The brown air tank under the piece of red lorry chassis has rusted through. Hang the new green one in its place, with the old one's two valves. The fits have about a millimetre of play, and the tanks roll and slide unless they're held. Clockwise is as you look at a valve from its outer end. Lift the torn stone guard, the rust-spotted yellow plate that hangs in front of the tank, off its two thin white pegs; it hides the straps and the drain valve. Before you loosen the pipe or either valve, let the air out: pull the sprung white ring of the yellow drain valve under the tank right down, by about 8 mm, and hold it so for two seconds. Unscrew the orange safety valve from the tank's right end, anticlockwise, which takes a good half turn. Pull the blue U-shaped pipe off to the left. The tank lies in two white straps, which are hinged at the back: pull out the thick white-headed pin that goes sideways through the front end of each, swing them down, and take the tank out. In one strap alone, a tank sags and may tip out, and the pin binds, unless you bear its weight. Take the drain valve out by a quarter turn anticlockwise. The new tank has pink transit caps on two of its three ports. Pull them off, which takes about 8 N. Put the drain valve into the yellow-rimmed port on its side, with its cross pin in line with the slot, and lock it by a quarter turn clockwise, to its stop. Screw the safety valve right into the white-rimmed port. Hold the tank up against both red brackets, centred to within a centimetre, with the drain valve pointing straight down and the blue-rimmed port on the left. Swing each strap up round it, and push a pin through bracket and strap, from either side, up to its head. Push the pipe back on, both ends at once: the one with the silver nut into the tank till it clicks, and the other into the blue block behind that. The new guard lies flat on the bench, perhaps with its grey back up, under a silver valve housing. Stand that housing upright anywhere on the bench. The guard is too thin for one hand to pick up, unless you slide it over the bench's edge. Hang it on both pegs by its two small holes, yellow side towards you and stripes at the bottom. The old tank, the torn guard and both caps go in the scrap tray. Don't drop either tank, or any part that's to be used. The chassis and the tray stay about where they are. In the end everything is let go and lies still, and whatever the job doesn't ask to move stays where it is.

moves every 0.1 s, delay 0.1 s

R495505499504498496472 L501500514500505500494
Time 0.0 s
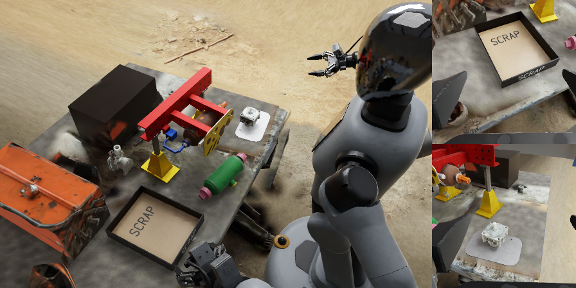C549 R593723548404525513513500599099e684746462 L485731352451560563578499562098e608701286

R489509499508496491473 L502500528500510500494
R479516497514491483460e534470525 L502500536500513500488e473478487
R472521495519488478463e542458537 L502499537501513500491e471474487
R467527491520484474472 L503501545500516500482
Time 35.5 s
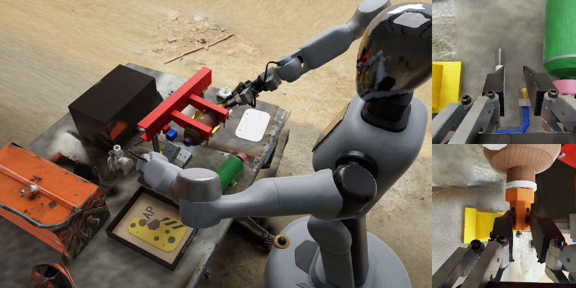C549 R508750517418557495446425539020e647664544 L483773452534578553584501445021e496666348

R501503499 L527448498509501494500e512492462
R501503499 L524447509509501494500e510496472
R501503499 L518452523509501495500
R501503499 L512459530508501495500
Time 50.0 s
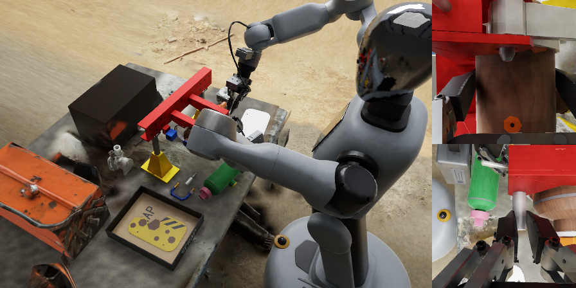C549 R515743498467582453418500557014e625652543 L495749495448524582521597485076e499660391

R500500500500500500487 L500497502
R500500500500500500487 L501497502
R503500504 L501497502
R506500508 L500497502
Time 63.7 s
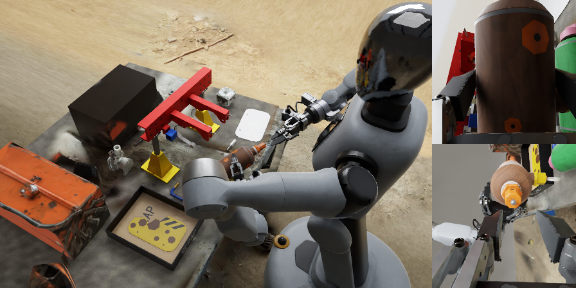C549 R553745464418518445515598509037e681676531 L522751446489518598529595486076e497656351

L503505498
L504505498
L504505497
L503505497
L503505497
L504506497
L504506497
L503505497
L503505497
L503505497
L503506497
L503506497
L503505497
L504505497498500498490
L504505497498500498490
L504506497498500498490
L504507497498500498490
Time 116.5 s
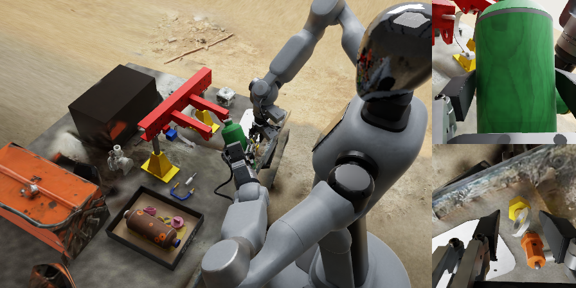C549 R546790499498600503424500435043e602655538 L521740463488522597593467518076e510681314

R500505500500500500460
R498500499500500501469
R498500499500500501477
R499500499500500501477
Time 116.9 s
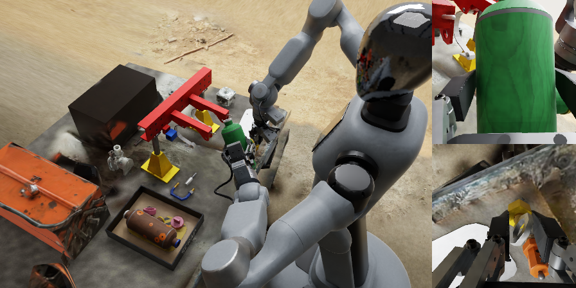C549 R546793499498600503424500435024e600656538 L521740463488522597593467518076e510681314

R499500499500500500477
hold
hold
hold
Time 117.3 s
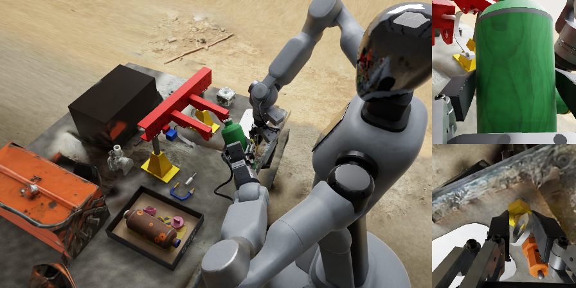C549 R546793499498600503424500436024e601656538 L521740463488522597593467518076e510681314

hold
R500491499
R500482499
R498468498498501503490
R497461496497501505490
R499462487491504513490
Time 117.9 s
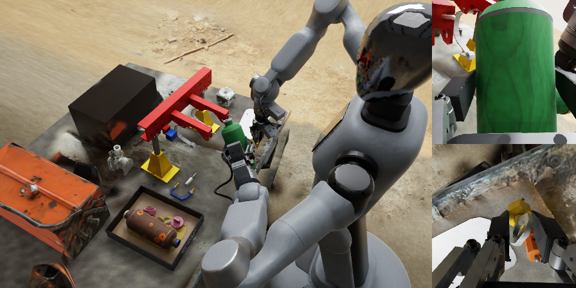C549 R547785499497600502423498436024e608653539 L521740463488522597593467518076e510681314

R500465478485506521490
R505468474481508524490
R505469472480508525490
R505469471480508525490
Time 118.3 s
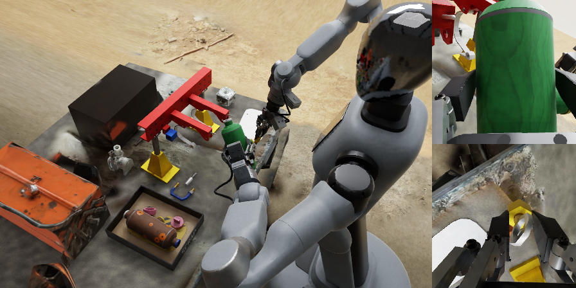C549 R546771492467593483423463448024e638657543 L521740463488522597593467518076e510681314

R506469470480509525490
R505468470479509525490
R505469470479509525490
R504470473480509525490
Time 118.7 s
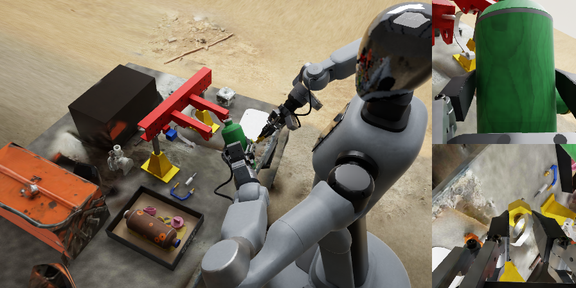C549 R547758481434567466439426472024e676676534 L521740463488522597593467518076e510681314

R505471473480508524490
R505475476482507521490e527510473
R505479479484507518490e513504486
R504485485487506514490
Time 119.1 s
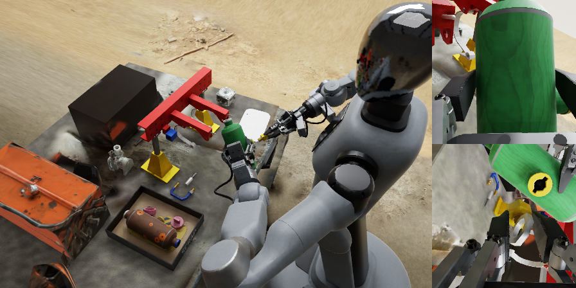C549 R548745471413530461467406500024e694686520 L521740463488522597593467518076e510681314

R504488487489505511490
R501493494495502506490
R501499498
hold
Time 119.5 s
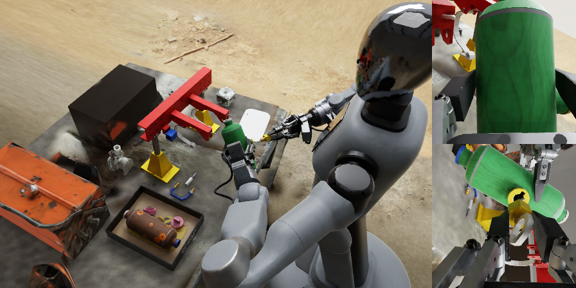C549 R549742467408515463479403513024e695687519 L521740463488522597593467518076e510681314

R499498500
R499497500
R499497500
R499498500
hold
R499498500
R499498500
R499498500
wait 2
R493498498
R487499497
R485499495499500500490
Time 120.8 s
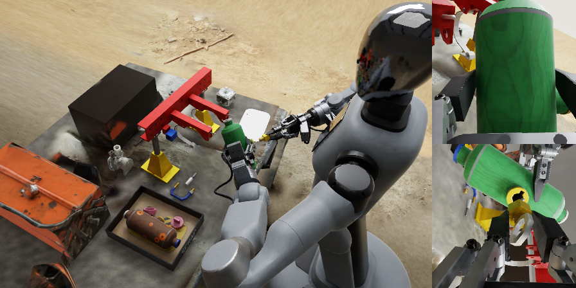C549 R547741467408515463480403512024e693688520 L521740463488522597593467518076e510681314

R486500495
R492500497
R497499500
hold
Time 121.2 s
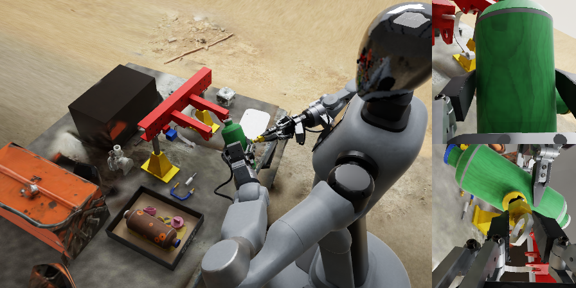C549 R543741465408514462479403513024e689692523 L521740463488522597593467518076e510681314

hold
R499502501
R498504502499501499490
R499503501
hold
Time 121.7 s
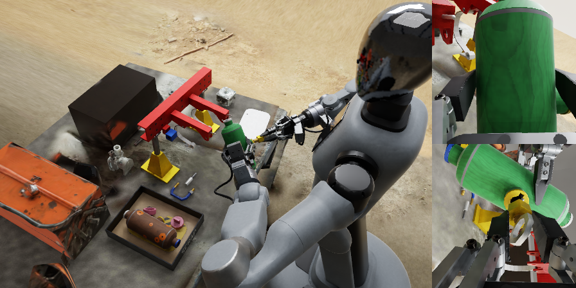C549 R543742466408515463479403514024e689693523 L521740463488522597593467518076e510681314

hold
hold
R499500500500499499490
R499500499
R496499497
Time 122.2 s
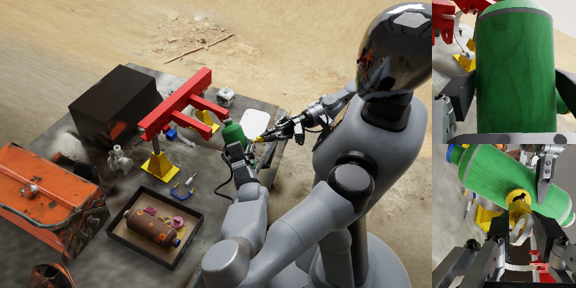C549 R542742466409516463478404514024e689694523 L521740463488522597593467518076e510681314

R494500496
R492500495
R491500496
R491500497
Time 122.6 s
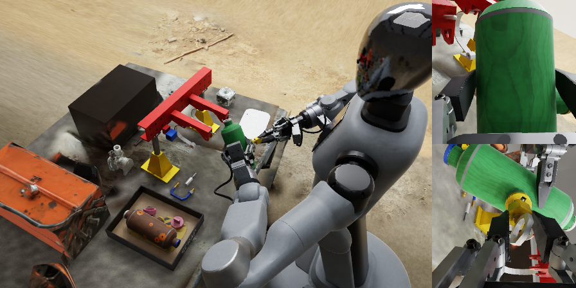C549 R540743464409516462477404514024e689698522 L521740462488522597593467519076e510681313

R492500497
R495500498
hold
L502500501
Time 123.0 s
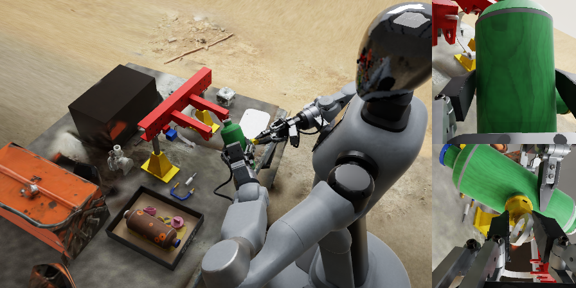C549 R538743463409516462478404514024e688703520 L521740462488522597593467519076e510681313

L502500501
L502500501
L502499500
L502499500
L502499500
L502499501
L502499501
L502499500
L502499500
L502499501
R500499500493501497490 L502500501
R500499500485502493490 L502500500
R499499500478503490490 L502499500
R499499500474504489490 L502499501
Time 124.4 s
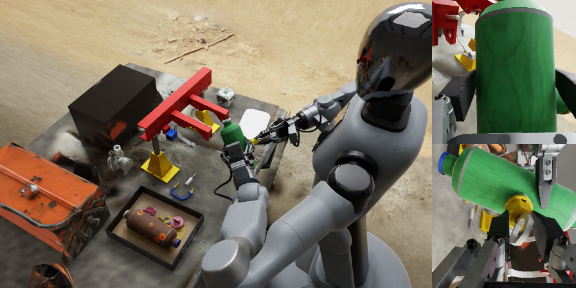C549 R537743463409517462471409529024e688703520 L520740462488522597593468519076e510681314

R499499500473504488490 L503499501
R499499501473504488490 L503499501
R500499501473504488490 L503499501
R500499501473504488490 L503499501
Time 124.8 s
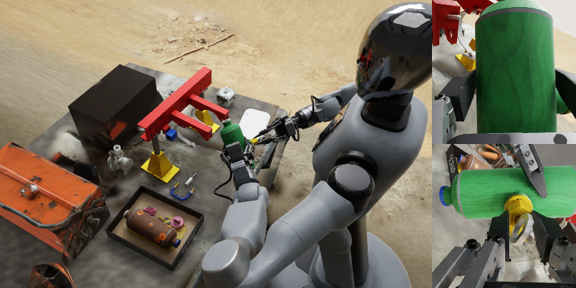C549 R537743463410518461460434563024e689705518 L520740462487522597593468519076e510681313

R500500500473504488490e504508492 L503499501
R500500500473504487490e504509491 L503499501
R500500501473504487490 L503499501
R500500501474504487490 L503499501
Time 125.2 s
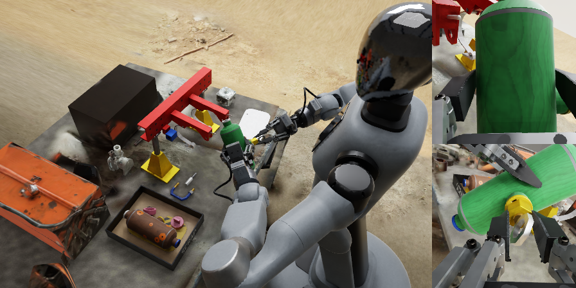C549 R537743463411518459455473585024e690707516 L520740462487522597593468519076e510681314

R500500501473505487490 L503499501
R500500501473505487490 L503499501
R500500500478503489490 L503499501
R500500500482502492490e503510490 L503499501
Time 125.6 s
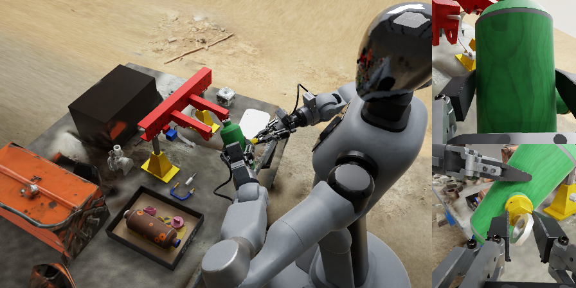C549 R537743464411519458460516590024e690709515 L520740462487522597593467519076e510681314

R500500500491501496490e503509491 L503499501
R500501500497501499490 L503499501
R500500500 L503499501
R501500500 L503499501
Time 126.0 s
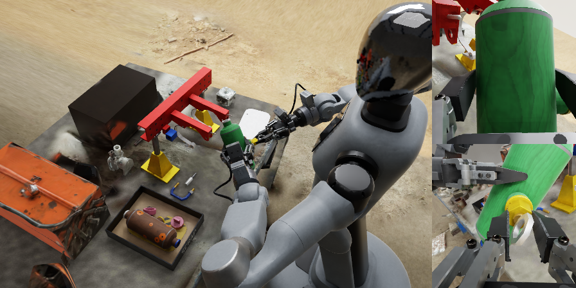C549 R537743464412518457463528588024e691711512 L520740462487522597593467520076e510681314

L503499501
L503499500
L503499500
L503499500
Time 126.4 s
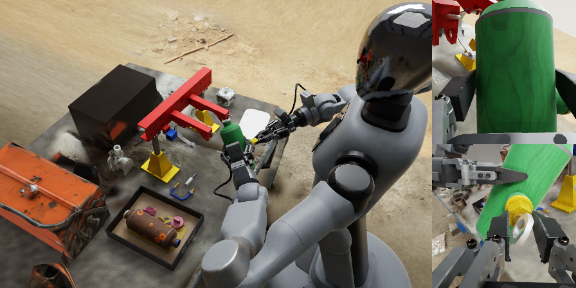C549 R537743464412518457463528588024e691711512 L520740462487522597593467519076e510681314

L503499500
L503499500
L503499500
L503499500
L503499500
R500500500500500500519 L503499500
R500500500500500500519 L503499500
R500500500500500500516 L502499500
R501501500500500499506 L494502499
L494502499
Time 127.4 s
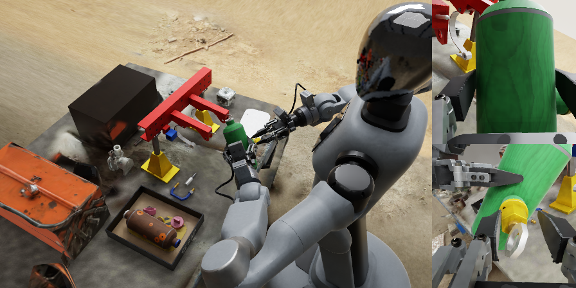C549 R537743464411518457463528589041e691711512 L523739463490521597593467517076e510682314

R501502499 L494502499
R501503500 L494502499
R510501504 L494502499
R519499509 L494502499
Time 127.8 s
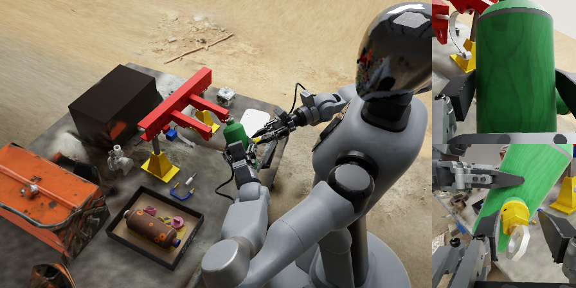C549 R537742464411518457463528589041e692710512 L523739463490521597593467517076e510681314

R527498512509498504500 L495502499
R531497514517496508500 L496501499e497493504
R523503515523494505500 L498501500e496492505
R513508518527493502500 L498499500
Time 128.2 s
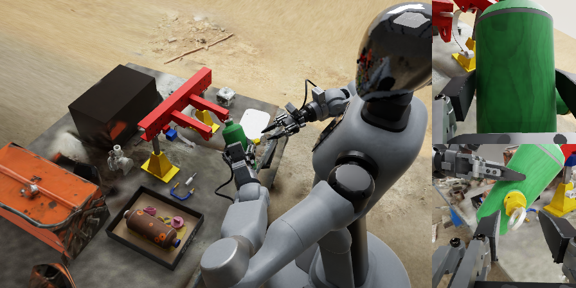C549 R547741469412518456458510590041e698698512 L522740463489522597593467518076e510681314

R500513519531491497494 L498502497499502507490
R493519520533491493494e483488525 L498504495499503514490
R489517519533488493500e473484534 L497509490498505525490
R489517519532487493500 L497511486497507533490
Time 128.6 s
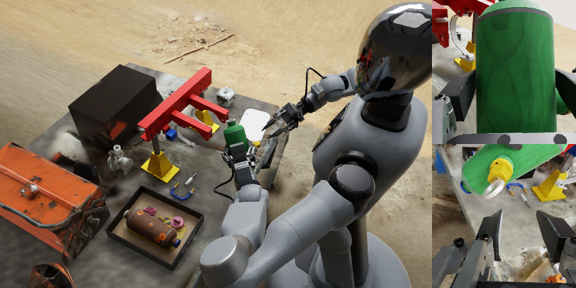C549 R547748476419542459446474580037e694691518 L523741461490521597597482514076e510679314

R489518520532484493500 L496514484496507536490
R490519520530482491500 L496513484496506537490
R490521522529481490500 L497513484497507537490
R490521523529480490500 L497513484497507537490
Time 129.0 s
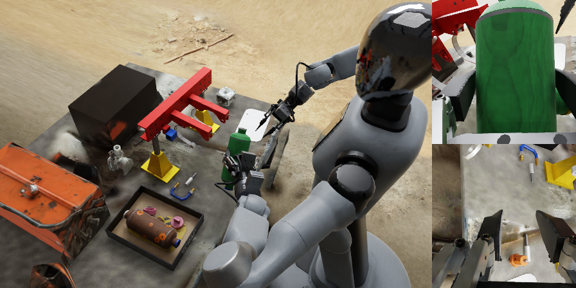C549 R543755483435567465426453548036e675676534 L524746455491521597594535501076e512679311

R490521523527478489500 L495514483497507537490
R490520523525476488500 L496513483497507537490
R489521523523475487500 L495513484498506536490
R489521523522475487500 L495511485498506535490e501497498
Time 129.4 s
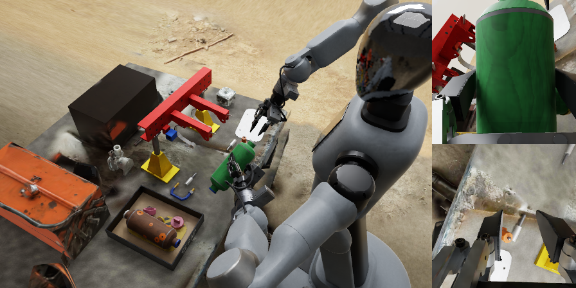C549 R540763491457587476410456502036e644653542 L524752449492520598560579488076e514679309

R488520524520474486500 L496509488498504526490
R489520523518473485500 L496504493500503518490
R487519523515473485500 L496499497501501509490
R488519522513475485500e438499481 L495499499
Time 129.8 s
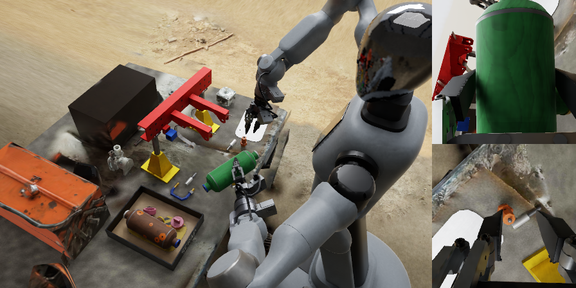C549 R537771499483598489412480457036e615641537 L524755445493520598530594483076e514678308

R490514518510482489500e455504486 L497497500
R491510511507488493500 L497497500
R496505506504495496500 L497497500
R498502502 L497497500
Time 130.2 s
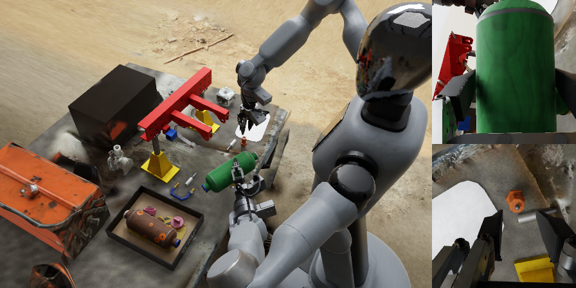C549 R534776505499600499424499436036e598641532 L524756445493521598530594482076e515678308

L497497500
L497497500
L498498500
hold
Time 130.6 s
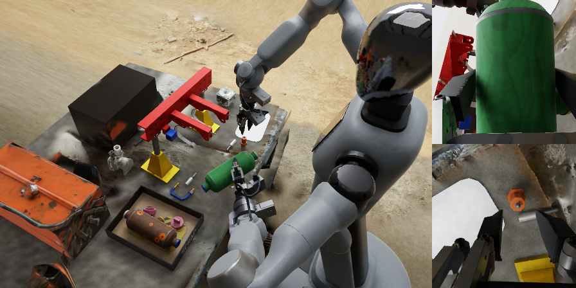C549 R534776505500600500424500435036e596641531 L523755445492520598529594483076e515678308

hold
hold
R499510500
R499519500
R500527500
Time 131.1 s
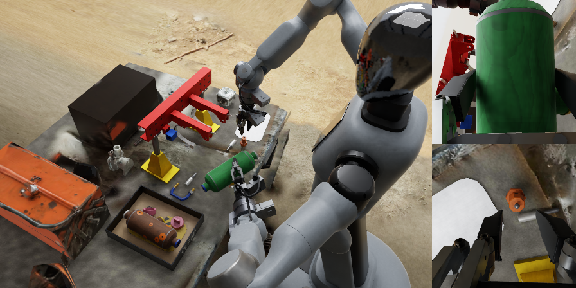C549 R533779505499600500424500436036e595642531 L523755445492520598529594483076e515678308

R500530501500500501500
R501528502
R502524501
R500513501500500500464
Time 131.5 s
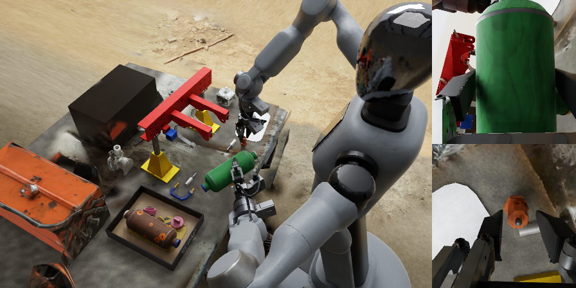C549 R533789505498600500424499435036e591648531 L523755445492520598529594483076e515678308

R501505501500499500464
R500500501500499500474
R500500501500500500481
R500500501500500500481
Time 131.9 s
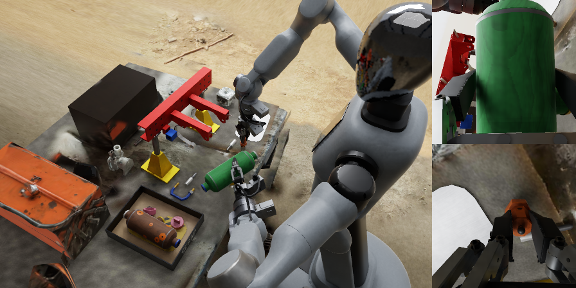C549 R533792505499600500424499435020e591650531 L523755445492520598529594483076e515678308

R500500501500500500481
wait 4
R500489500
R500479500
R501466496500497505490
R502459491500494509490
R508464479500488518490
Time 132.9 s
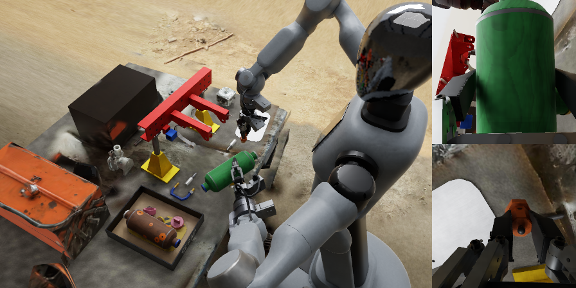C549 R533782505495600500426496433020e597645533 L523755445492520598529594483076e515678308

R512473470500482526490
R523479461498480528490e577509522
R524479459498480528490e580520520
R522478459498480529490
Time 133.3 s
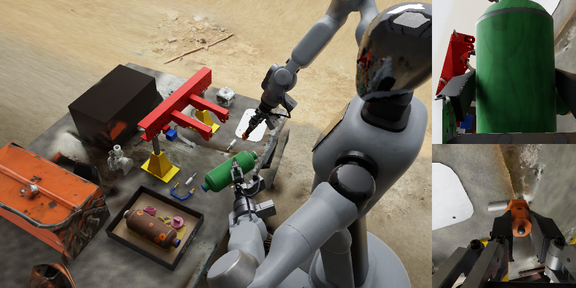C549 R536770496458591496451473417020e623643539 L523755445492520598529594483076e515678308

R521478459498480529490
R521479461498480529490
R521479463498481528490
R520480466498482528490
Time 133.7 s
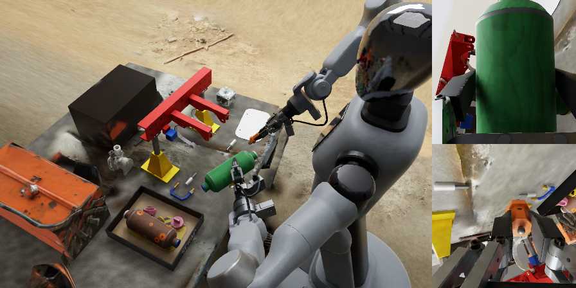C549 R542760481427565477495461408020e653655541 L523755445492520598529594483076e515678308

R518480468498482529490e530518492
R516485474499484525490
R514488479499486522490
R510488483499488519490
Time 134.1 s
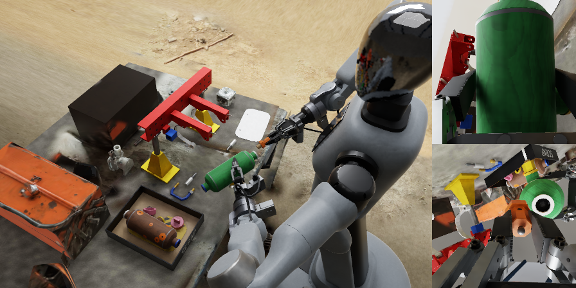C549 R549751467417532454534465413020e668665538 L523755445492520598529594483076e515678308

R509491487500490516490
R503495495500495509490
hold
R499499501
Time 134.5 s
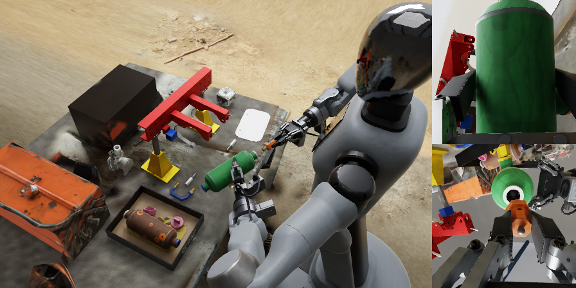C549 R552748462419517444550472418020e675676535 L523755445492520598529594483076e515678308

hold
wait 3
R494501496
R488503493
R484501493499502501490
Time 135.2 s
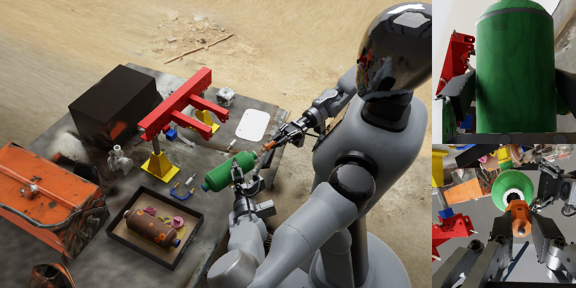C549 R551749461419517444550472418020e678680533 L523755445492520598529594483076e515678308

R484501495
R491501496
R496499499
hold
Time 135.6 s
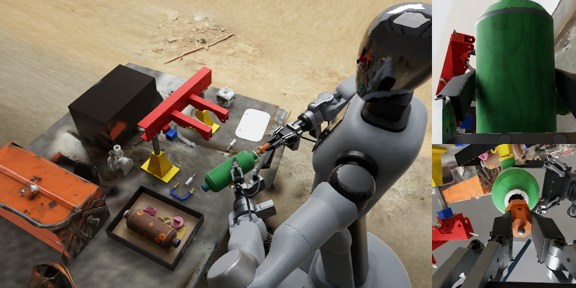C549 R546749459418516446549471418020e684694527 L523755445492520598529594483076e515678308

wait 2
R500502500499500501490
R501503500
R501503501
hold
